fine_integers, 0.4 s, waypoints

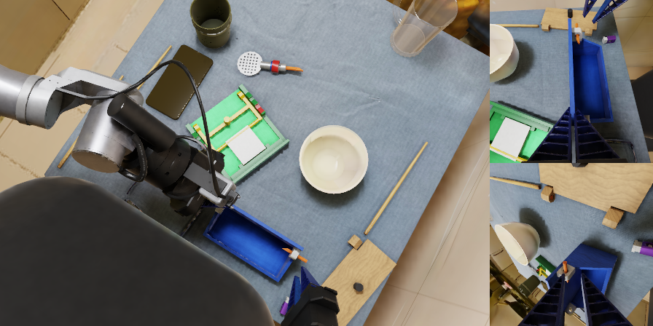R 160 -180 98, 56 25 -79, -82 1 -57, 24. L 203 2 103, 0 -69 -72, -100 1 0, 6. Camera 167 -56 904, 14 9 -99, 52 -85 0
15986,-18028,9846,-18355,17202,-3319,2359,20289,219,10312,17662,-17758,7140,601

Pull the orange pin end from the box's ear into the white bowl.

16888,-17693,10309,-18066,17108,-4062,2328,20281,232,10313,17663,-17758,7139,0
